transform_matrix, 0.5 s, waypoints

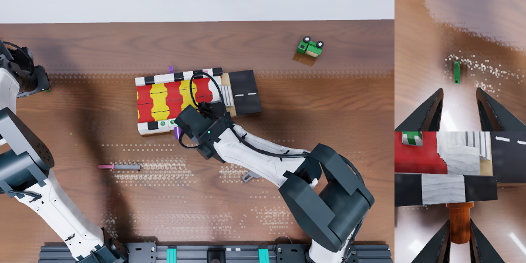R 338 -23 40, 49 -20 -85, 8 -96 28, 21. L 492 531 65, 47 18 -87, 34 -94 -1, 41. Camera 54 30 794, 35 2 -93, 0 -100 -2
right matrix: 0.869 0.081 0.488 0.338 0.204 -0.958 -0.203 -0.023 0.451 0.275 -0.849 0.040; gripper: 0.021
left matrix: 0.815 0.344 0.466 0.492 0.295 -0.939 0.177 0.531 0.498 -0.007 -0.867 0.065; gripper: 0.041

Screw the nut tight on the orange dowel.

right matrix: 0.903 0.114 0.415 0.334 0.050 -0.986 0.162 -0.023 0.427 -0.125 -0.895 0.040; gripper: 0.019
left matrix: 0.819 0.332 0.468 0.491 0.282 -0.943 0.175 0.531 0.500 -0.011 -0.866 0.066; gripper: 0.042
